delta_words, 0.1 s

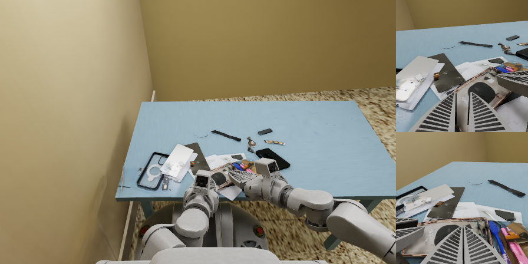R 115 756 538, -55 49 68, 82 15 55, 0. L 27 751 503, 14 57 81, 98 2 -18, 20. Camera 795, 0 71 70, 100 0 0

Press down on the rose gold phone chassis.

R left 1 down 5 away 5 tipaway 0 L right 2 down 3 away 4 tipaway 0 close 1
